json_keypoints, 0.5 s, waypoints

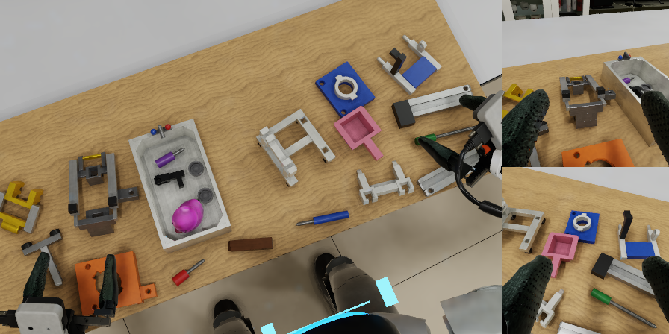R 239 -271 158, 80 33 -50, 36 -93 -2, 74. L 250 248 156, 88 -41 -22, -41 -91 4, 74. Camera 85 78 951, 24 -10 -97, -38 -92 0
{"right": {"points": [143.0, -310.6, 217.5, 222.3, -227.6, 159.1, 256.6, -315.1, 156.9]}, "left": {"points": [143.6, 297.0, 182.4, 230.3, 204.8, 158.0, 269.2, 290.3, 154.4]}}

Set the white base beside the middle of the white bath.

{"right": {"points": [160.1, -308.1, 223.7, 238.8, -225.9, 163.3, 273.5, -313.2, 162.7]}, "left": {"points": [160.3, 295.1, 185.8, 245.7, 201.9, 160.9, 285.7, 286.9, 157.3]}}
